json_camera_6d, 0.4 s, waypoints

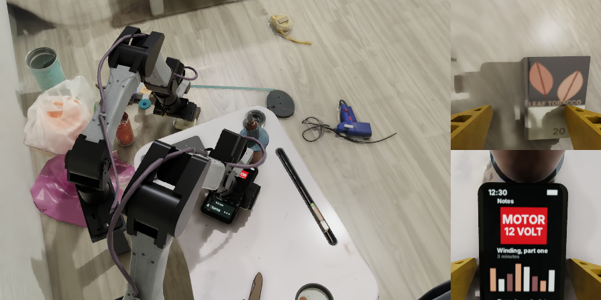R 11 91 1205, 17 20 97, 90 37 -23, 93. L -156 -116 1623, 12 31 94, 96 20 -19, 74. Camera 1346, 0 -53 -85
{"right": {"position": [0.011, 0.091, 1.205], "rotation": [0.407, -0.907, 0.111, 0.897, 0.374, -0.234], "gripper": 0.093}, "left": {"position": [-0.156, -0.116, 1.623], "rotation": [0.251, -0.927, 0.277, 0.960, 0.203, -0.192], "gripper": 0.074}}

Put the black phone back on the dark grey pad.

{"right": {"position": [0.011, 0.091, 1.205], "rotation": [0.408, -0.906, 0.111, 0.897, 0.375, -0.235], "gripper": 0.043}, "left": {"position": [-0.122, -0.138, 1.592], "rotation": [0.269, -0.858, 0.438, 0.963, 0.226, -0.149], "gripper": 0.094}}
